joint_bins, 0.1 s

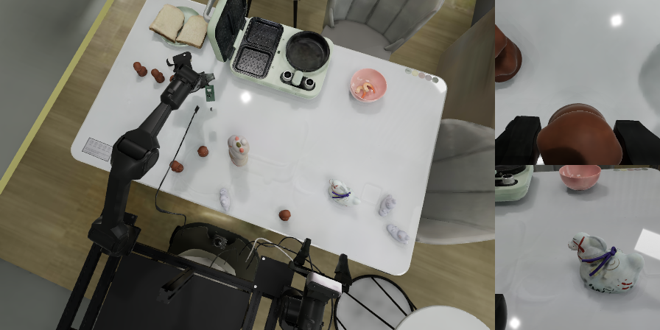R joints 5 7 -10 -14 25 17, 178 -295 199, 95 -2 -31, -2 -100 0, 83. L joints -8 142 -131 17 65 -51, 565 272 69, 34 25 -91, 62 -79 2, 35. Camera 177 -74 944, 20 7 -98, 34 -94 0

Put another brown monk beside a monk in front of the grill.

128 128 128 128 128 128 255 128 127 136 128 122 126 0
